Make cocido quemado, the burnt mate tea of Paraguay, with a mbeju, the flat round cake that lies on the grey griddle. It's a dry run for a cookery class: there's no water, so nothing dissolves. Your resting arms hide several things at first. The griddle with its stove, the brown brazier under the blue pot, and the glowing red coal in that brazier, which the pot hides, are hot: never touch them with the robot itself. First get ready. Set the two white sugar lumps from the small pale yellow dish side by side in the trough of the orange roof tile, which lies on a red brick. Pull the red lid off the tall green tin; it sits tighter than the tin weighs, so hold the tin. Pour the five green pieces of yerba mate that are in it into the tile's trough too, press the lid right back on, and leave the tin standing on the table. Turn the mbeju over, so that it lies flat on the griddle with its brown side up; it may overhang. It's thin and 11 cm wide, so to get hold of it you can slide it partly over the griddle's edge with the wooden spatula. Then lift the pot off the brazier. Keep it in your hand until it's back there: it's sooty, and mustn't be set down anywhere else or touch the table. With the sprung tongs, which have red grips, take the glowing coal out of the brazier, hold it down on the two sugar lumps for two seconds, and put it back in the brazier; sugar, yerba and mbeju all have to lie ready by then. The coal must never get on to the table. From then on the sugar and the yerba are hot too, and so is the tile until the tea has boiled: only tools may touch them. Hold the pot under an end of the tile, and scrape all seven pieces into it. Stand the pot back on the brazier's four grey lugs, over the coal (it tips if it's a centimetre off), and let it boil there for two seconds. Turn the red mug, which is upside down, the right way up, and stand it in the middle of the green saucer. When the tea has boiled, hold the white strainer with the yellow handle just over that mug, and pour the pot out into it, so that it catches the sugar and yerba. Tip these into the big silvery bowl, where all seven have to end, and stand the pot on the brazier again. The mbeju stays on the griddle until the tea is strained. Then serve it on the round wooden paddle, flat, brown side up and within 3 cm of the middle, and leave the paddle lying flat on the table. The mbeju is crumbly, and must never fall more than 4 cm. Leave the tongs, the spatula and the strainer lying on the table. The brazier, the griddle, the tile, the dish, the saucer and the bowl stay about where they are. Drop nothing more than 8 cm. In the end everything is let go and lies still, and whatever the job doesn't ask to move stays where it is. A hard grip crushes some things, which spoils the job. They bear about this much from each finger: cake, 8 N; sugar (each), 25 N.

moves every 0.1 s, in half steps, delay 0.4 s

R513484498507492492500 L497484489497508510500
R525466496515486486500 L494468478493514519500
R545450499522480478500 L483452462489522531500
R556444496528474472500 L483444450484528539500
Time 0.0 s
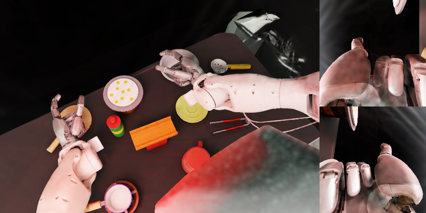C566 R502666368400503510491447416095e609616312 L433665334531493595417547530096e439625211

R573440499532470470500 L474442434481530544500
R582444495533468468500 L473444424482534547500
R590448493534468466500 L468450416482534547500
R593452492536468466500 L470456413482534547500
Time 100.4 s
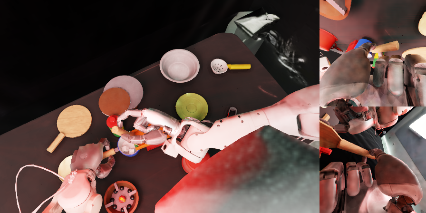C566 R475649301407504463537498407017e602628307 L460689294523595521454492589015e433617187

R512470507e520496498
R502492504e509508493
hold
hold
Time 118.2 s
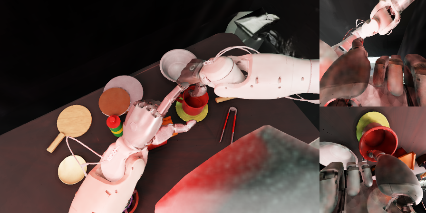C566 R528681349505600499555497416001e618602314 L519623310585511551478419554093e445633208

R498500499500500500521
hold
hold
hold
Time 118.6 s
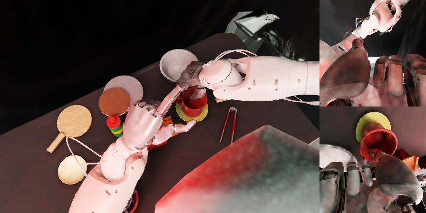C566 R528684349505600499555497416020e617603314 L519623310585511551478419554093e445633208

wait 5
R502476501 L486506492490498508494
R502450501 L471514483482498515494
R526444522501506505500 L445526468472496523488
R549450543503512511500 L430534457465496528491
R581470564500518516508 L417544449465496528488
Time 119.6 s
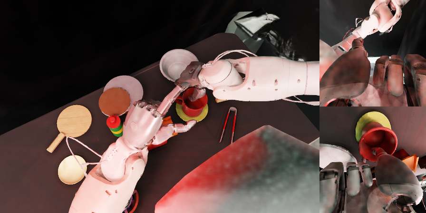C566 R527683349505600499555497416031e618602313 L518623310585513551479419555093e444632207

R599486577498520520508 L410550440468496527492
R609506578498522520507 L409552437469496526488
R609516576497522521500 L411552438470496524492
R609528571493524524505 L414554438471496525490
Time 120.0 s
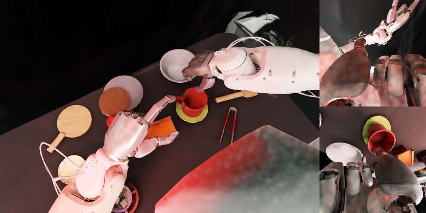C566 R535673355499600500550500413033e625598311 L507629302580538547491430571077e436622195

R608536568492524525500 L415554436472496523494
R602546560492524525500 L416556434473498521492
R593550555491526527500 L416558434474498524495
R570546539490522524500 L418558435474498524500
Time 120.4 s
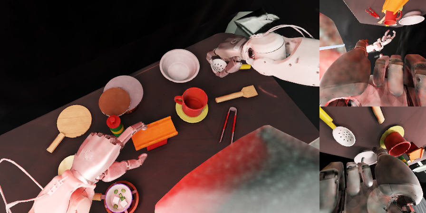C566 R557674372483598498535505406042e635597304 L488640289569562537501448585060e431608179

R550542525491518520500 L419558436472498523500
R523524511496510511500 L428556441472498523500
R504508500 L433554444473498521500
L449542456480498518500
